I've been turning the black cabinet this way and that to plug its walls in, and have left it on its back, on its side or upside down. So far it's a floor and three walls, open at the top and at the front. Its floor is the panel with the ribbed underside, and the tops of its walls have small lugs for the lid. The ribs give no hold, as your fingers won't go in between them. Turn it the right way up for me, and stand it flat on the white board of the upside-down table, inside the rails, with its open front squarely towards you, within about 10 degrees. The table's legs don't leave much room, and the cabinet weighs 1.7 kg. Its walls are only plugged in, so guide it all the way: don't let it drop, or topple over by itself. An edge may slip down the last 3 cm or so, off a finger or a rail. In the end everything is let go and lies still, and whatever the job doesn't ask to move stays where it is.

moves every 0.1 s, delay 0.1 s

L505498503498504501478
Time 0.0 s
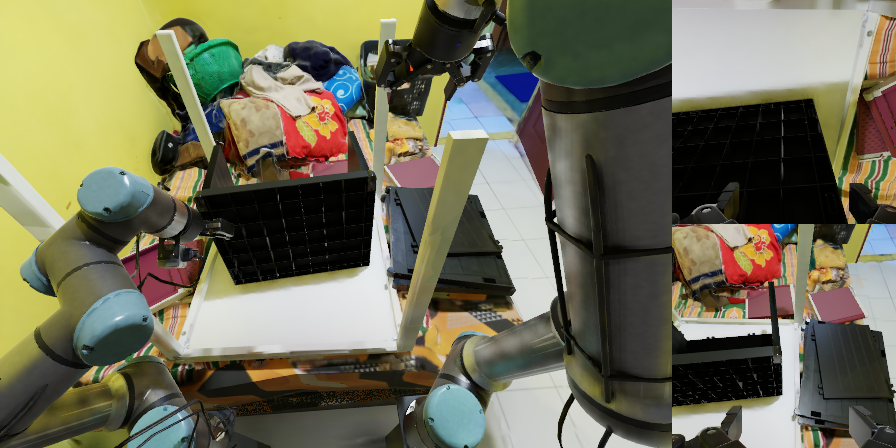C549 R531560373497588548600499507088 L420638365498589546400501495088

L509495506497507502478
L514493508495510503478
L513494508496509503490
L515494509495510503490
L516494510495511504500
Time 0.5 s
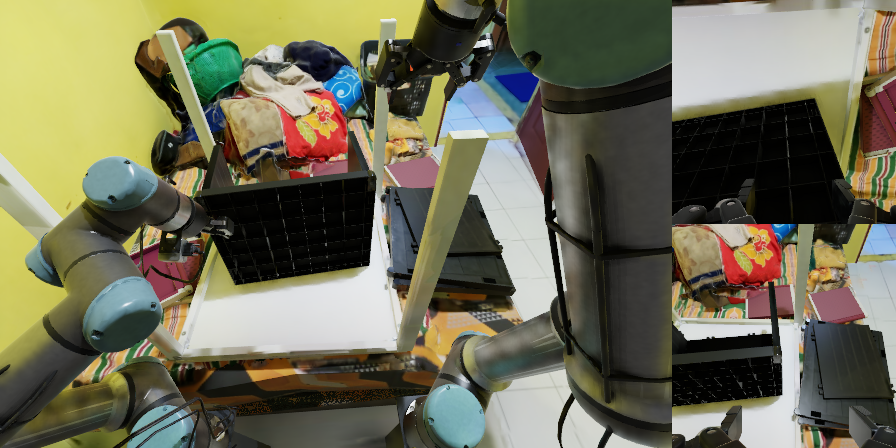C549 R531560373497588548600499507088 L423636366500590543400498503066

L517493511494512504500
L518493512494513504500
L515494510495511503500
L516494511495511503500
L516495511495511503500
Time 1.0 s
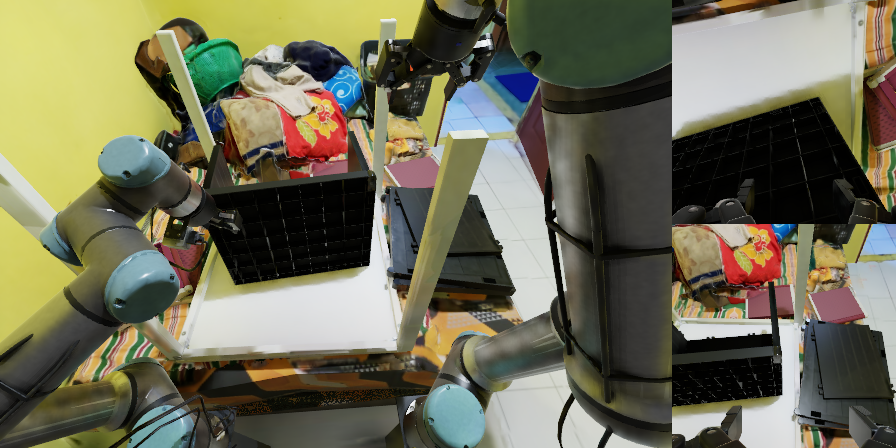C549 R531560373497588548600499507088 L428634370501592538401495515066

L518495512494512504500
L519495513494512504500
L517495512495511504500
L517495513495511504500
L517496513495511504500
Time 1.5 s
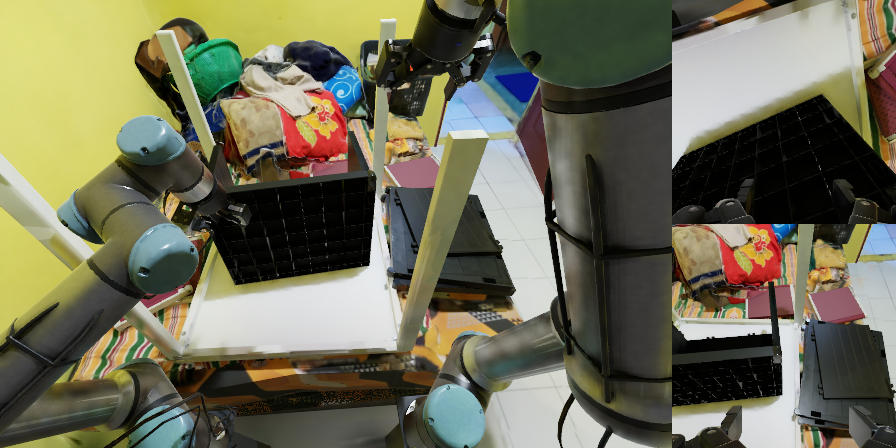C549 R531560373497588548600499507088 L434633374502595532404492528066

L518496514494511504500
L518496515494512504500
L517496514495511503500
L517496514495511503500
L517497515495511503500
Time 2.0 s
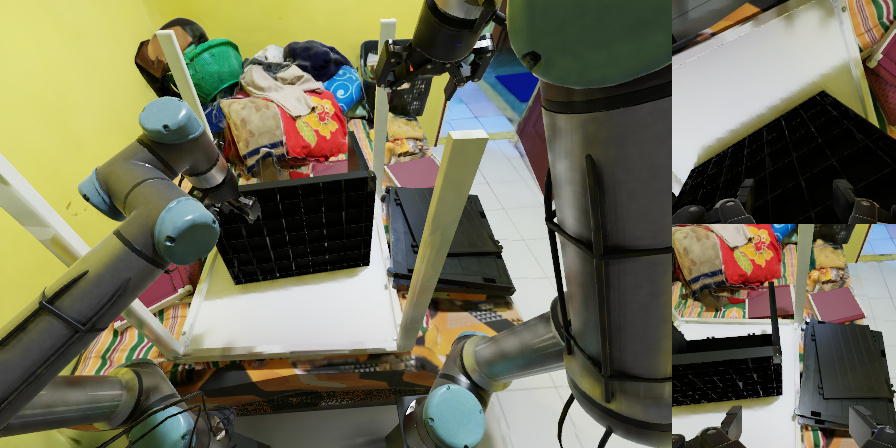C549 R531560373497588548600499507088 L439631378502596527409490540066

L518497515494512503500
L518497516494512504500
L517497515494511504500
L517498515495511504500
L517498515495511504500
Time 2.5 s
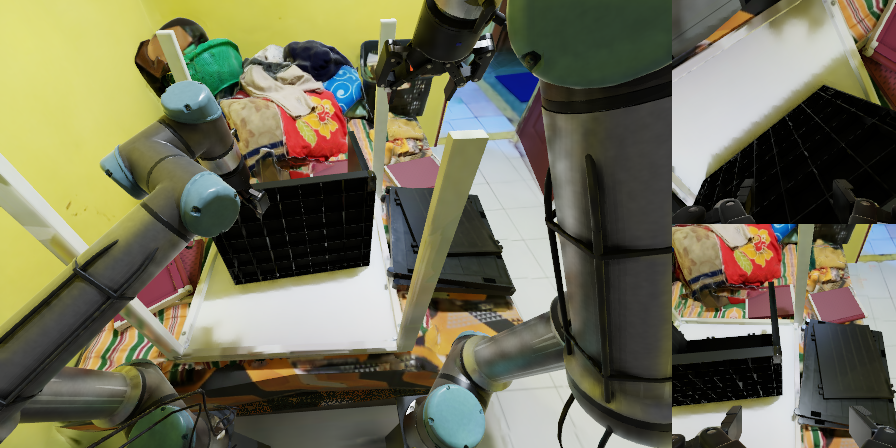C549 R531560373497588548600499507088 L444630382501598521415490551066

L517498516495512504500
L518499516494512504500
L516499516494512503500
L516499516494512503500
L516499516494512503500
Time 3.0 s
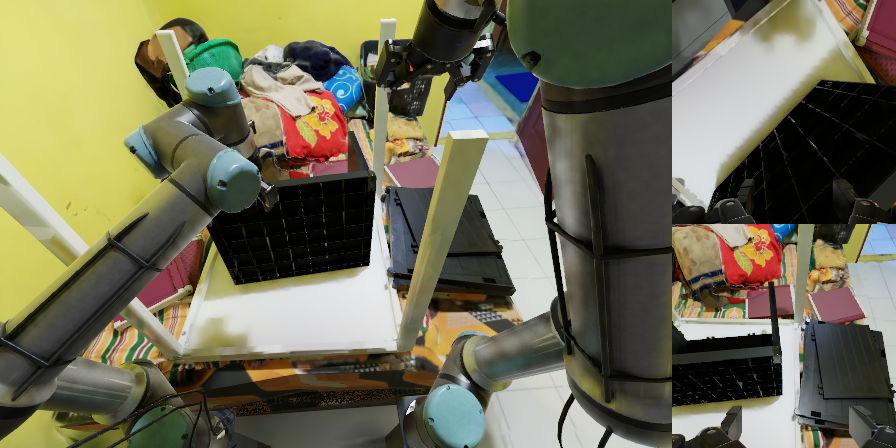C549 R531560373497588548600499507088 L448630387499599516421490561066

L517499517494512504500
L517500517494512504500
L515500516495511504500
L515500516495511504500
L515500516495512504500
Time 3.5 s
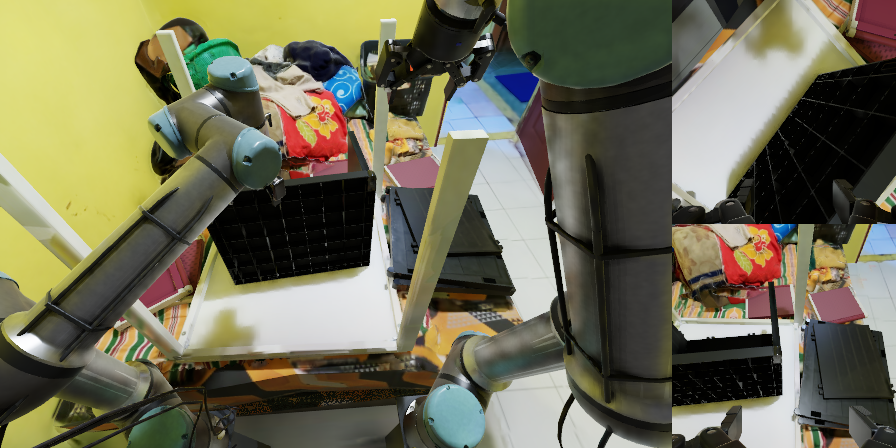C549 R531560373497588548600499507088 L453630391497599511430490571066

L515501517494512504500
L515501518494513504500
L513501515495511503500
L512501516494511503500
L512502516494512503500
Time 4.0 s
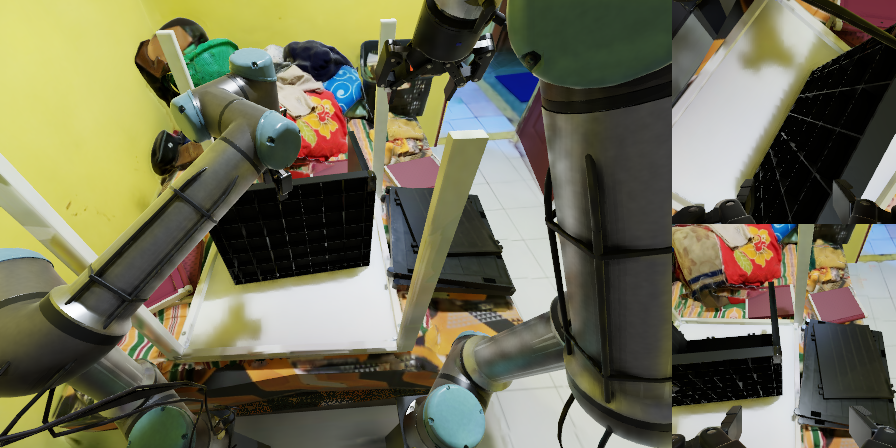C549 R531560373497588548600499507088 L458630397494600505440492580066

L513502517493513504500
L513502518493513504500
L512503518493514504500
L511503517494513504500
L510503516494513504500
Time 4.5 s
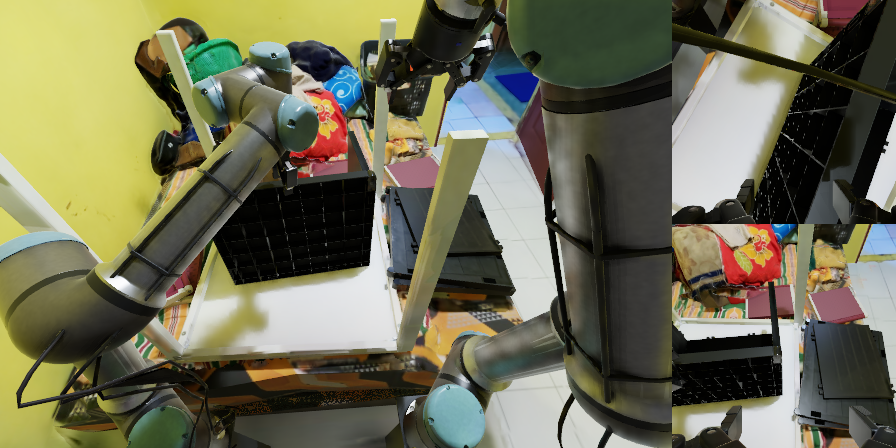C549 R531560373497588548600499507088 L461630402490600499452496588066

L509503515495512504500
L508503514495511504500
L506503511496508503500
L505503510496508503500
L504503509496508503500
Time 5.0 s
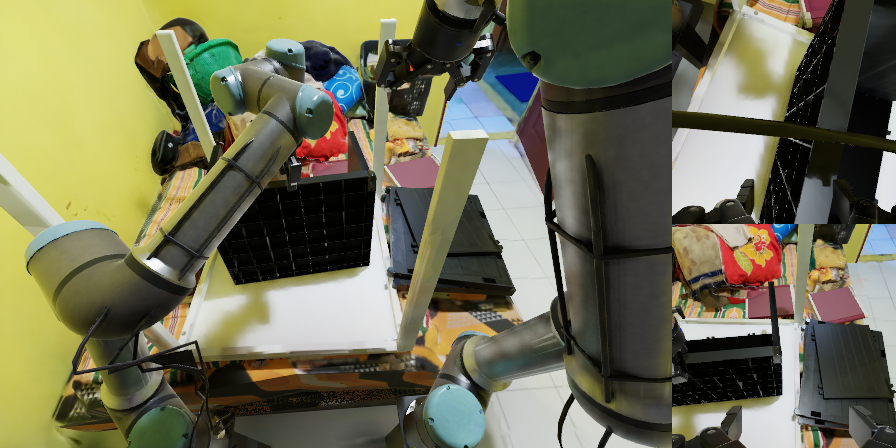C549 R531560373497588548600499507088 L463631405487599496461499592066

L503503509496508503500
L503503509496508502500
L503503509497507502500
L503503508497507502500
L502502508497506502500
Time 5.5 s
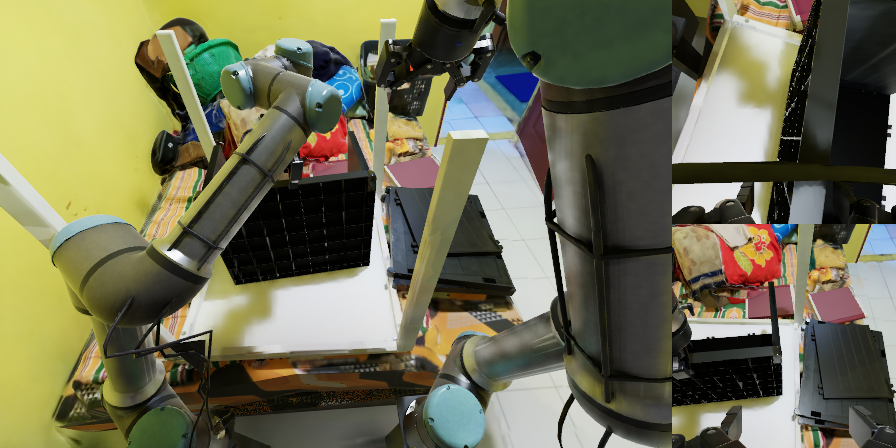C549 R531560373497588548600499507088 L464632408484598493469501595066

L502502507497506502500
L502502506498505502500
L501502505498504502500
L501502505498504501500
L501502504498504501500
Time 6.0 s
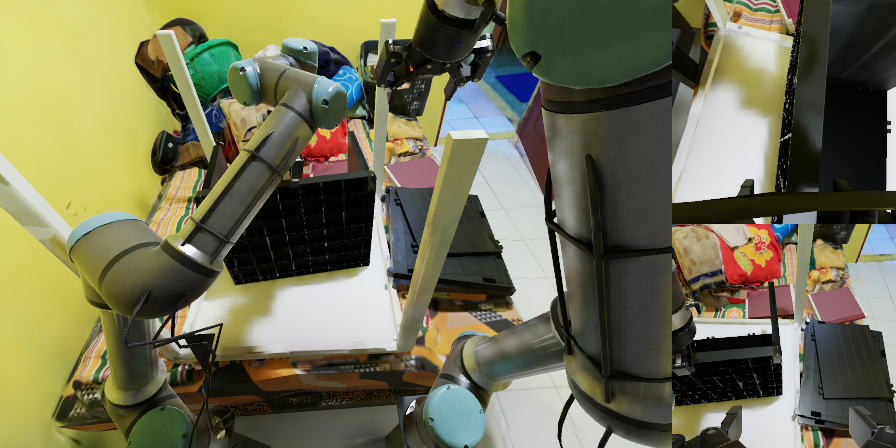C549 R531560373497588548600499507088 L465632410482598492474503597066

L501502504498504501500
L500502504498504501500
L500502505498504502500
L500502505498504502500
L500502505498504502500
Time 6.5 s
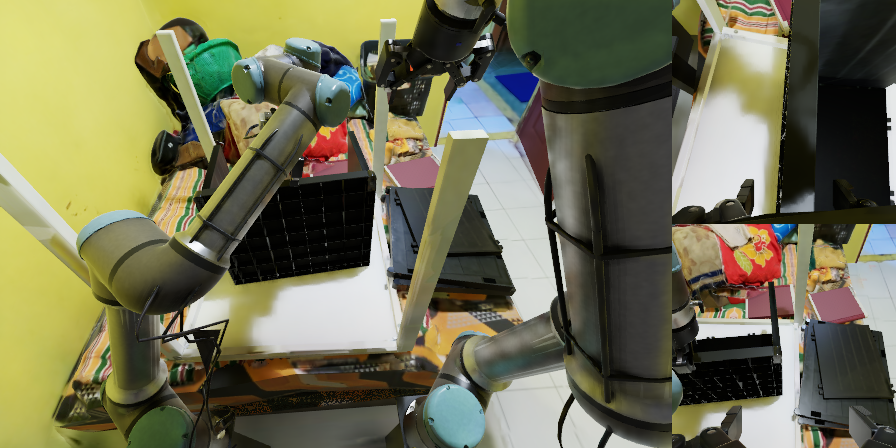C549 R531560373497588548600499507088 L465632411480598491478505597066

L500503504498504501500
L500503504498504501500
L500503504498504501500
L500502504498503501500
L500502503
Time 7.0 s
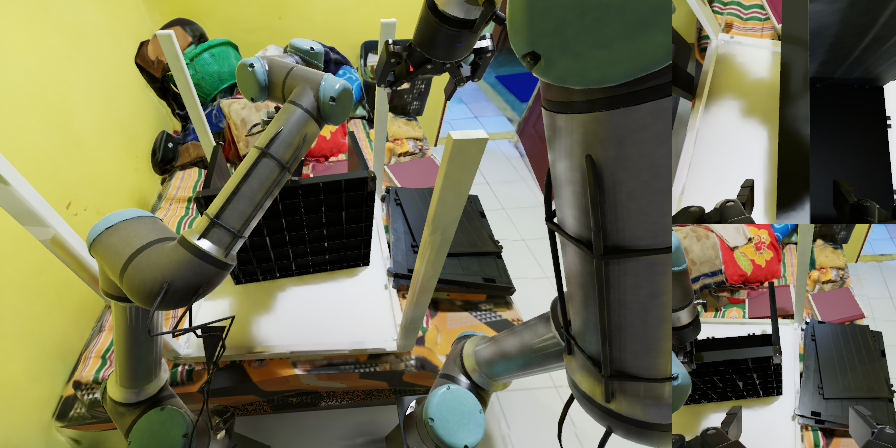C549 R531560373497588548600499507088 L465633412479597490482506598066

L500501502
hold
hold
hold
hold
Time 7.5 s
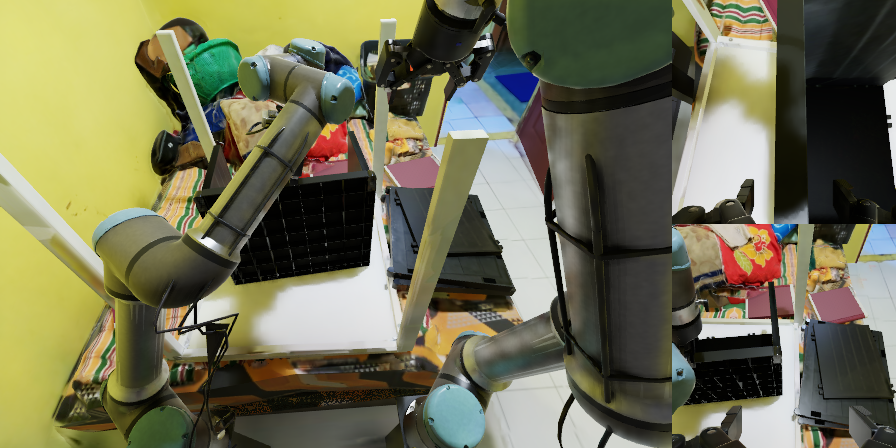C549 R531560373497588548600499507088 L465633412478597489483507598066

L499507500
L498512499
L497517499
L496517498
L495517497
L495517497
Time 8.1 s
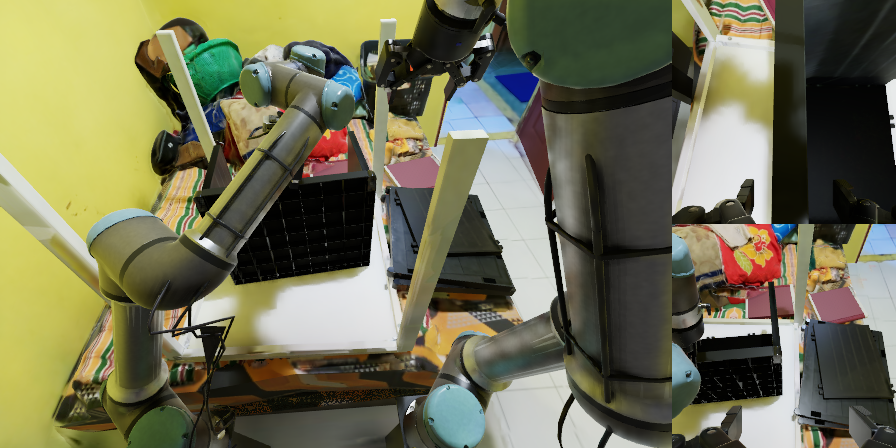C549 R531560373497588548600499507088 L464638412478597489483508598066

L496514497
L496513498
L497512498
L497511498
L497510498
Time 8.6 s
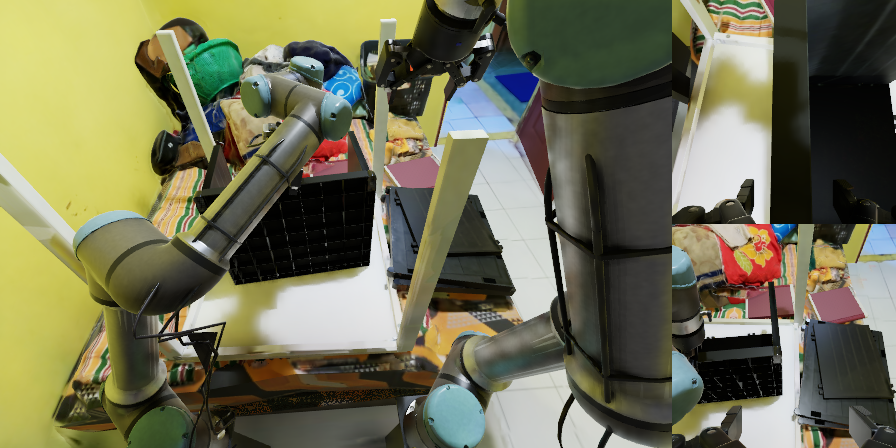C549 R531560373497588548600499507088 L463642412478597489483508598066

L497509498
L497508498
L497507498
L498506499
L498505499
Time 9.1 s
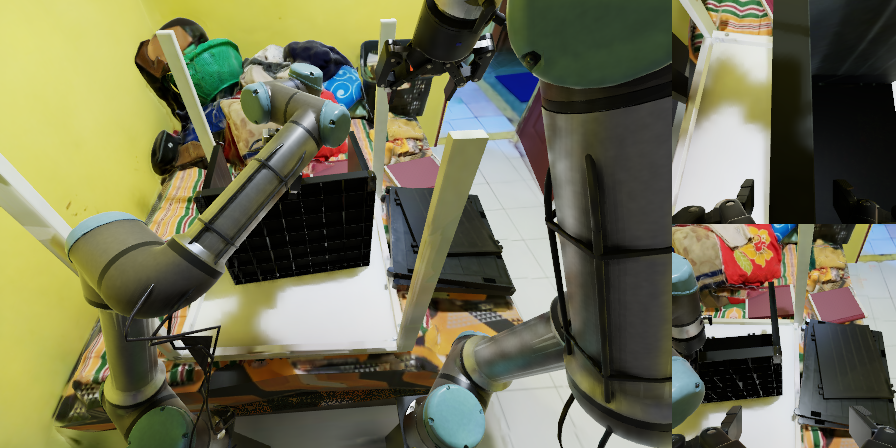C549 R531560373497588548600499507088 L462645411478597489483507598066

L498504499
L498504499
L498503499
L499503499
L499503499
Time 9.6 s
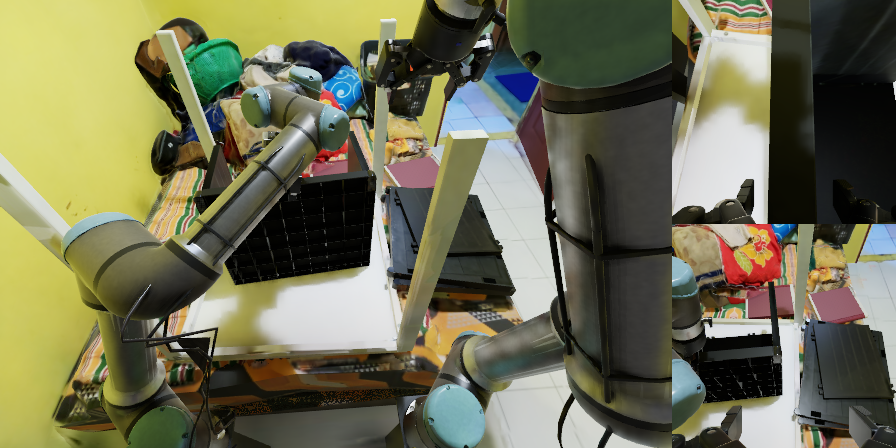C549 R531560373497588548600499507088 L462647411478597489483507598066

L499503499
L499503499
L499503499
L499503499
L498503498
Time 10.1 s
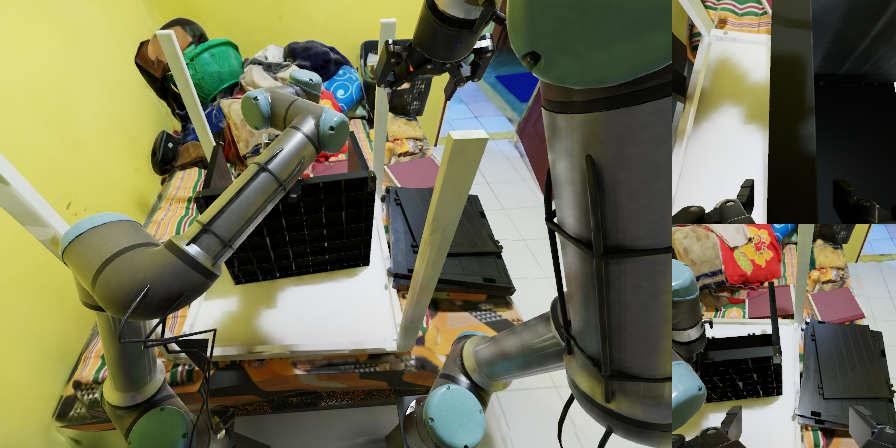C549 R531560373497588548600499507088 L462648411478597489483507598066

L498503498
L498502498
L499501499
L499500499501500500460
L499500499501500500460
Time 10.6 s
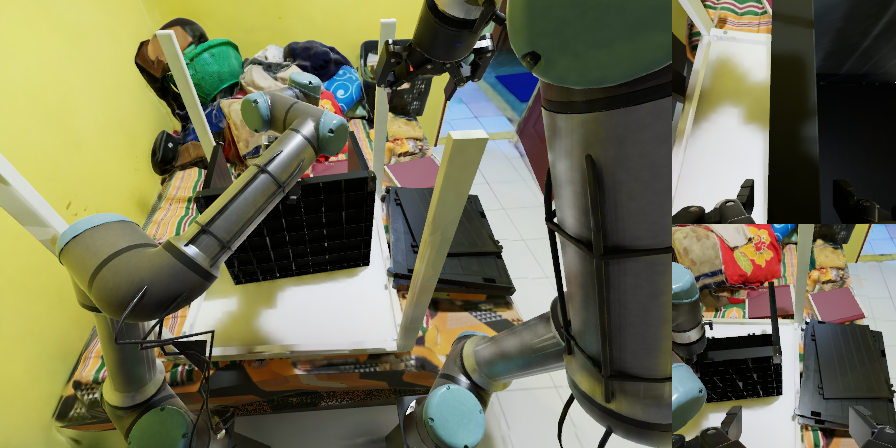C549 R531560373497588548600499507088 L462649411478597489483507598066

L500499499501500500460
L500499499
L500499499500500500460
L500499500500500500461
L500499499500500500468
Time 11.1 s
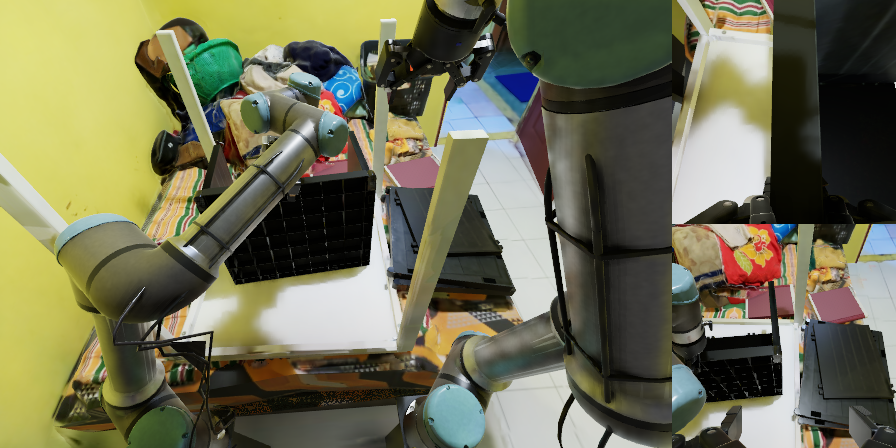C549 R531560373497588548600499507088 L461649411478597489483507598033

L500499499500500500468
L500499500500500500468
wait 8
L499495503
L499490506
L498489507
L498487509500500500469
L498483511500500500469
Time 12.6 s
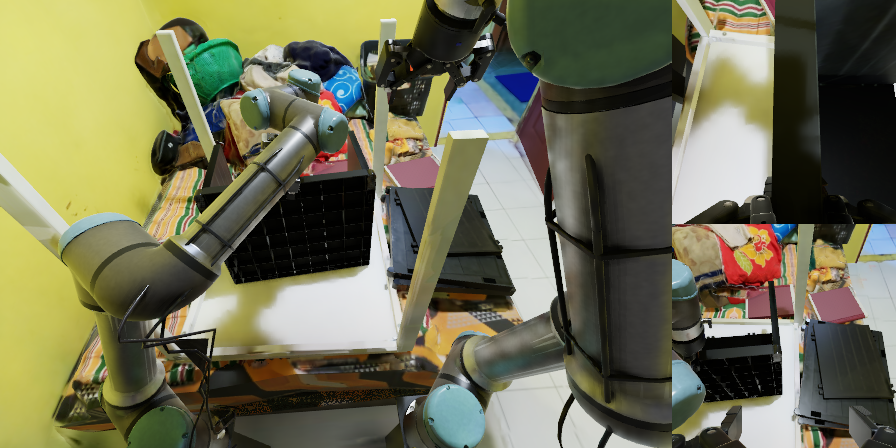C549 R531560373497588548600499507088 L461647412478597489483507598032

L498481512500500500469
L498483511
L499483513
L498483513
L499482515
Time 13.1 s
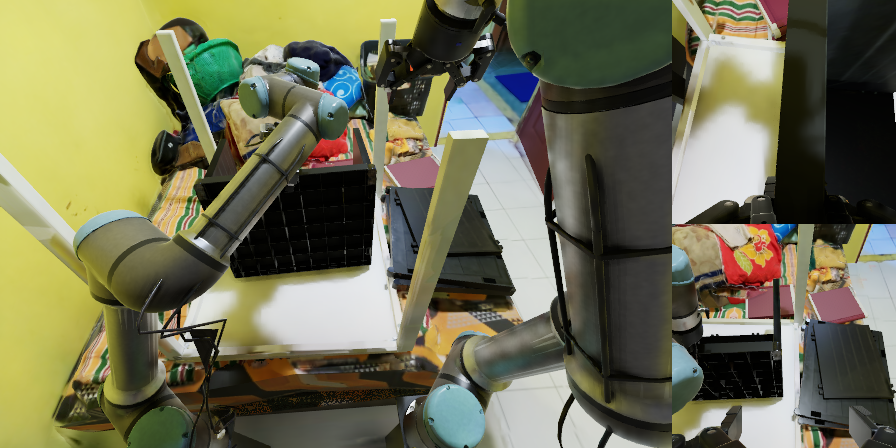C549 R531560373497588548600499507088 L461642416478597489483507598032

L499485513
L499489510
L499493506
L499496503
L499497502
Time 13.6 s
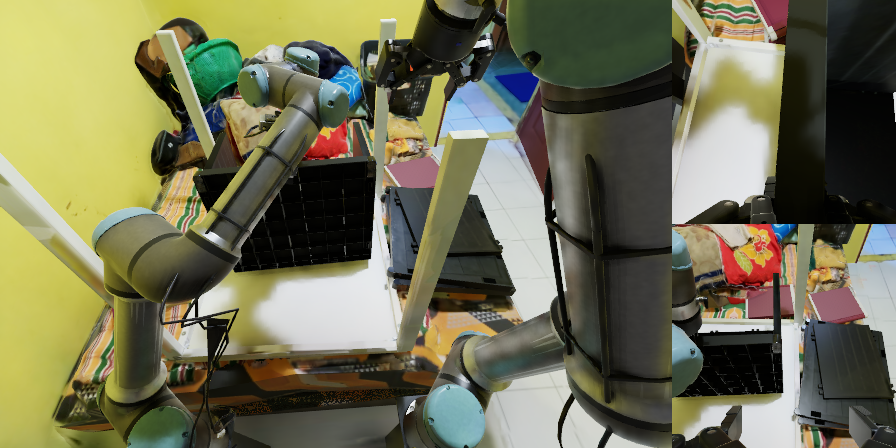C549 R531560373497588548600499507088 L460639419478597489483507598032

L499498501
hold
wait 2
L500500506500501500490
L499502512500502499490
L499503518
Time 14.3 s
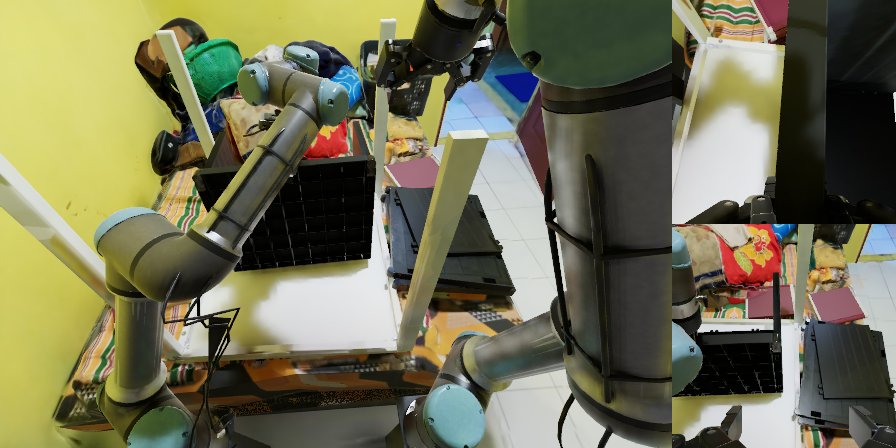C549 R531560373497588548600499507088 L460638419478597489483507598032

L499503516
L498505517500502500490
L498508517500503500490
L497510518500503500490
L497511517500503500490
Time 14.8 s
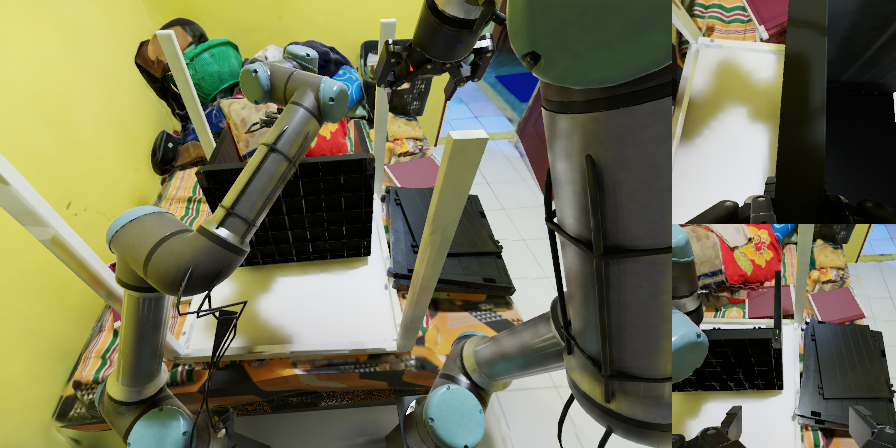C549 R531560373497588548600499507088 L460640425478597489486508599032

L499514513500503500490
L501517509
L503520505501503500490
L503519503
L505516497501503499490
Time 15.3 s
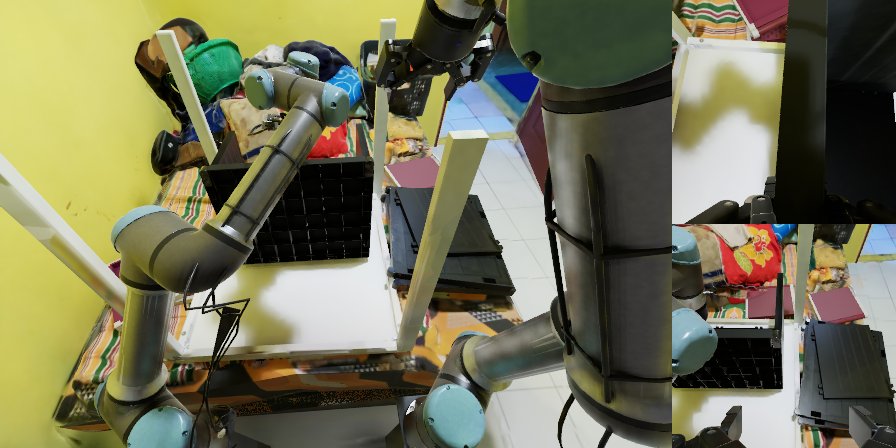C549 R531560373497588548600499507088 L460646428477597490489508599031

L507514493501504499490
L507511492500503499490
L506509492500503500490
L506508492500503500490
L505505488502502500490
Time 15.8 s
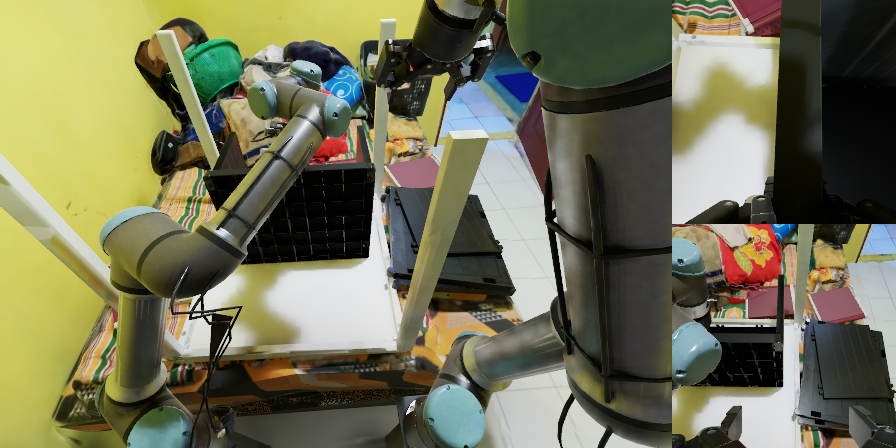C549 R531560373497588548600499507088 L461648427477597492492506599031

L505504483504502500490
L505504479506501500490
L504504481506501500490
L504504480506501501490
L504504479506500501490
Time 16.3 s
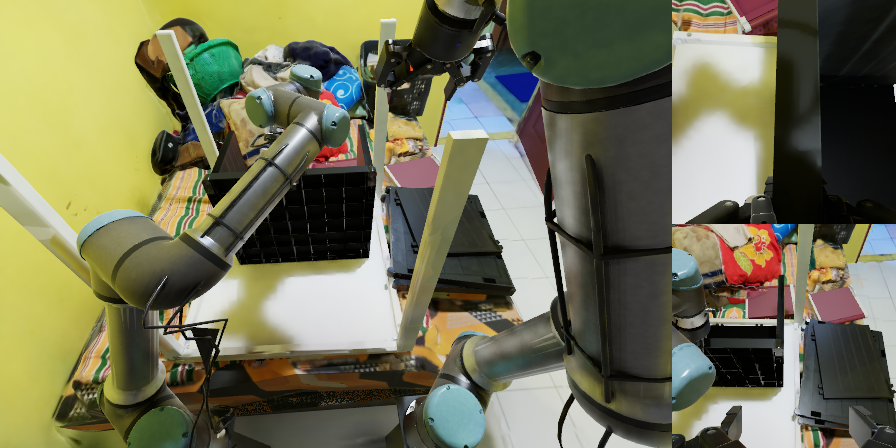C549 R531560373497588548600499507088 L462648422477597498493501600031

L504504477506500501490
L504504475506500501490
L504504474507500500490
L504504474507500500490
L504504478506500500490
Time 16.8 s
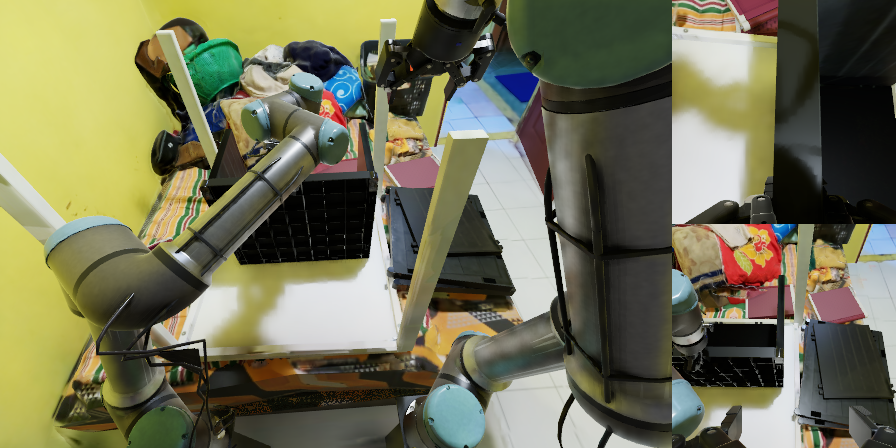C549 R531560373497588548600499507088 L462648415477597506493492599032

L504505478505500500490
L503505478505501501490
L503505476505501501490
L503505475506501501490
L503505474506500501490
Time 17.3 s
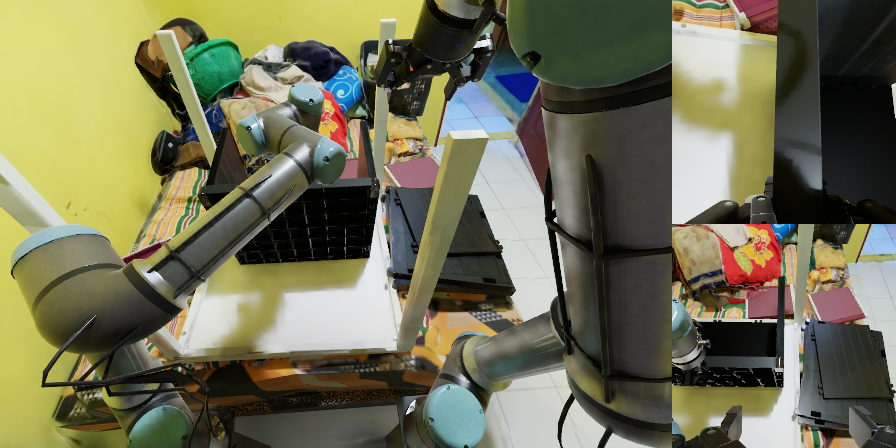C549 R531560373497588548600499507088 L463648409476596512493486599032

L503505474506500501490
L503505476506500501490
L503505476506500501490
L503505476506500501490
L502505476506500501490
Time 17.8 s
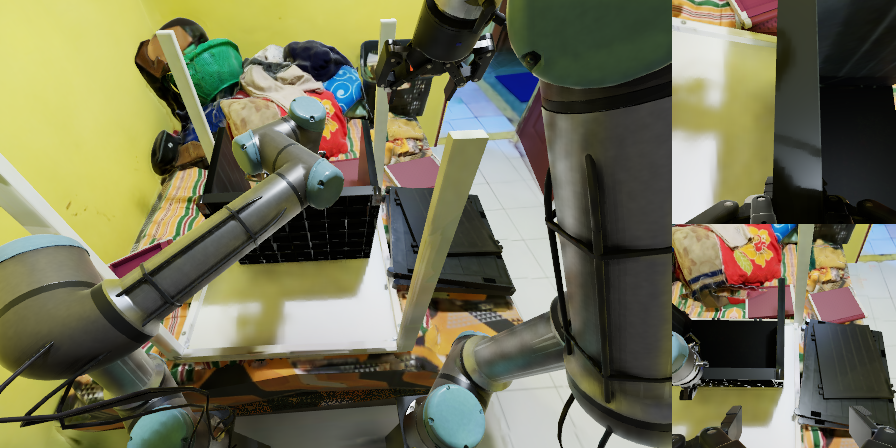C549 R531560373497588548600499507088 L463649402475595518493480598032

L502505475506500501490
L502505475506500501490
L502505475506500501490
L502505477506500501490
L501505477506500501490
